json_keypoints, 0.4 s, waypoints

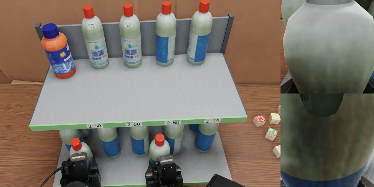R 339 -7 85, 97 17 -20, 17 -99 1, 57. L 325 225 121, 96 17 -22, 17 -98 0, 58. Camera -9 8 793, 67 6 -74, 4 -100 -5
{"right": {"points": [222.6, -27.3, 108.9, 331.9, 30.7, 84.5, 345.2, -45.5, 85.7]}, "left": {"points": [209.7, 204.7, 146.8, 331.8, 186.8, 120.7, 318.4, 263.4, 121.0]}}

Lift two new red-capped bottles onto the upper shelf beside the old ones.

{"right": {"points": [208.6, -28.5, 159.5, 323.5, 6.6, 141.6, 328.5, -30.0, 140.5]}, "left": {"points": [197.2, 200.8, 191.6, 317.2, 204.9, 173.4, 310.1, 241.2, 172.4]}}
